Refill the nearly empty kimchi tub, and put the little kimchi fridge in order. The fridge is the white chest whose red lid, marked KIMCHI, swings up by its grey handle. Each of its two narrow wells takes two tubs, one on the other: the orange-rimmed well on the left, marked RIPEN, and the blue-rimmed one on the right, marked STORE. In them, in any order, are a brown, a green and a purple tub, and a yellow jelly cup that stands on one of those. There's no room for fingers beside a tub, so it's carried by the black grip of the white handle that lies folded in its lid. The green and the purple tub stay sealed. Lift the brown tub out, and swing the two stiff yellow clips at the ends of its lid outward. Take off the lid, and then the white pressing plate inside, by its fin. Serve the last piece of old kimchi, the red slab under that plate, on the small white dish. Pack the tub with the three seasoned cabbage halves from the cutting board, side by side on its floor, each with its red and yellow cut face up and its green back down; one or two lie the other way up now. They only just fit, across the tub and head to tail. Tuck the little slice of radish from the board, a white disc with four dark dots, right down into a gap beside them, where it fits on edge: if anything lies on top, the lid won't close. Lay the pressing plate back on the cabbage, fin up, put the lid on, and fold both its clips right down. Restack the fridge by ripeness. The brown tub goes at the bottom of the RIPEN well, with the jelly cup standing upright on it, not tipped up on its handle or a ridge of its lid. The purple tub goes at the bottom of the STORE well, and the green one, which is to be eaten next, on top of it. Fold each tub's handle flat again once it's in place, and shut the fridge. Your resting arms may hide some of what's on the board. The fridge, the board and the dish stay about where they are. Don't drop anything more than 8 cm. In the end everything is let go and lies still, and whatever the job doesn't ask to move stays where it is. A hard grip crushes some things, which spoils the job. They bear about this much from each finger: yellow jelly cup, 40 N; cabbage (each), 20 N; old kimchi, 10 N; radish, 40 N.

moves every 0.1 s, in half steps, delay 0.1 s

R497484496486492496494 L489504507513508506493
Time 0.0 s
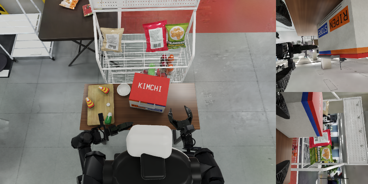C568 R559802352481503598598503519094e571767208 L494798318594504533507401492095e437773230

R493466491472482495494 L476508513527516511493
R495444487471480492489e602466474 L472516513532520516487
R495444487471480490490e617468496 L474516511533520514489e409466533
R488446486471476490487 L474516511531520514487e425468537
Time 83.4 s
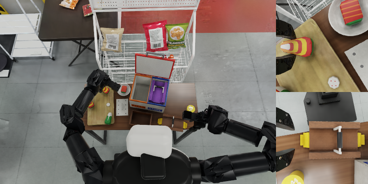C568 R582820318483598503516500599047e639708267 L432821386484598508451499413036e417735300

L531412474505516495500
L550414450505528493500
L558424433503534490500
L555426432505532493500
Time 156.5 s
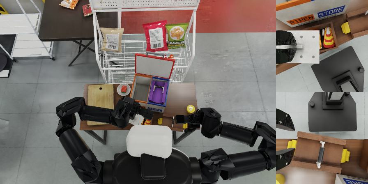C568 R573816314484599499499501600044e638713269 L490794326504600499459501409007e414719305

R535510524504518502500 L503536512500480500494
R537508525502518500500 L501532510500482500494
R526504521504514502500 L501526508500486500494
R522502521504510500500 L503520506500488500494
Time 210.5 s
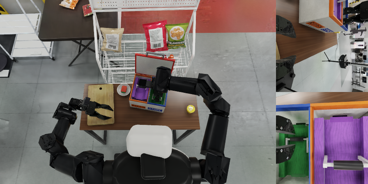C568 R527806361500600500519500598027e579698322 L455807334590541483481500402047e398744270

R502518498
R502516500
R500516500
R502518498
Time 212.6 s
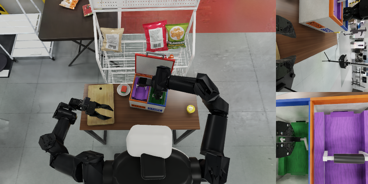C568 R528806364500600498519502598012e577697322 L455807334590541483481500402047e398744270

R508470533
R506464519
R499444506e511480495
R497430508e513472495
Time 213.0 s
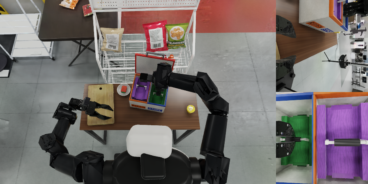C568 R530800368501600498519502598012e576694322 L455807334590541483481500402047e398744270

R497424508
R497424508
R495424507
R497422508
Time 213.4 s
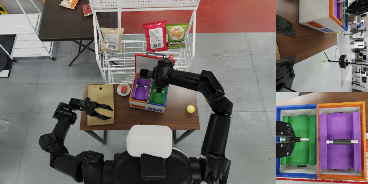C568 R530788368501600498519502598012e578688320 L455807334590541483481500402047e398744270

R497422508
R497424508
R497424508
R499424506
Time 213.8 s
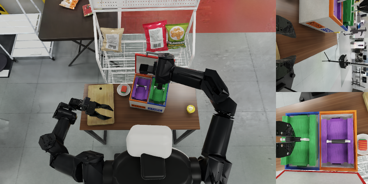C568 R529775368500600498519502598012e578679318 L455807334590541483481500402047e398744270

R499424506
R501426506
R516438502
R529448495
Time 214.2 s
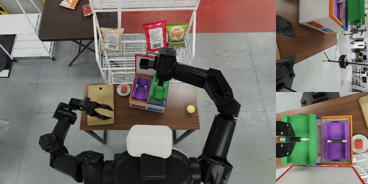C568 R530762368500600498519502598012e580672315 L455807334590541483481500402047e398744270

R548460488
R560464485
R567468482
R544474489
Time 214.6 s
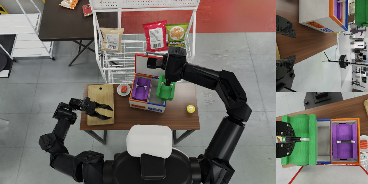C568 R541756365500600498519502598012e588667311 L455807334590541483481500402047e398744270

R544484489
R554492482
R569494480
R544492485
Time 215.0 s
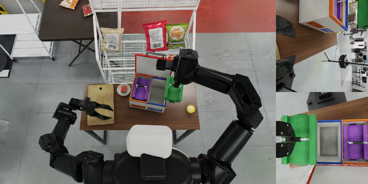C568 R552755361500600498519501598012e598666306 L455807334590541483481500402047e398744270

R538510488
R540532489
R533528490
R513538493
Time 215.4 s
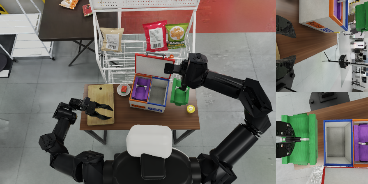C568 R561759359500600499519501598012e606668302 L455807334590541483481500402047e398744270

R502552500
R502566496
R498544498
R496544500
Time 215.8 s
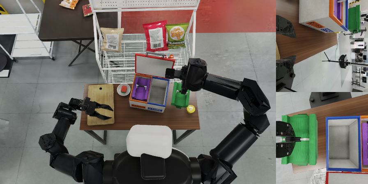C568 R563771358501600499519501598012e608674304 L455807334590541483481500402047e398744270

R494554503
R496566500
R496544502
R496544502
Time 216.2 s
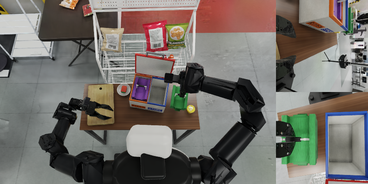C568 R563783358501600499519501598012e608680307 L455807334590541483481500402047e398744270

R495554505
R496560502e501548512
R496544502e501540510
R494532503
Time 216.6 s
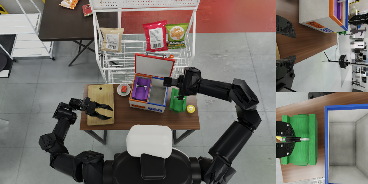C568 R563795357501600499519501598012e608687309 L455807334590541483481500402047e398744270

R495526505
R495514505
R495510505
R495510509
